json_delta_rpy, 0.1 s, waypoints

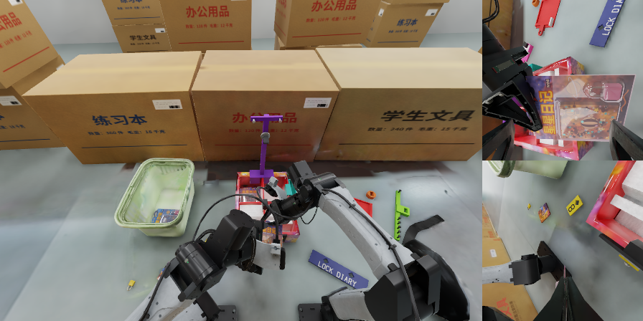R 222 6 223, -10 75 -66, 40 -58 -71, 2. L 150 15 256, 42 -62 -66, -80 8 -59, 81. Camera -71 69 822, 68 1 -73, -1 -100 -2

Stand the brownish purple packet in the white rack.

{"right": {"position": {"x": 2.4, "y": -2.4, "z": 0.7}, "rotation": {"roll": -0.4, "pitch": -0.4, "yaw": -0.6}, "grip": 0.00}, "left": {"position": {"x": -9.2, "y": 15.3, "z": -11.1}, "rotation": {"roll": 4.0, "pitch": 3.4, "yaw": 0.8}}}
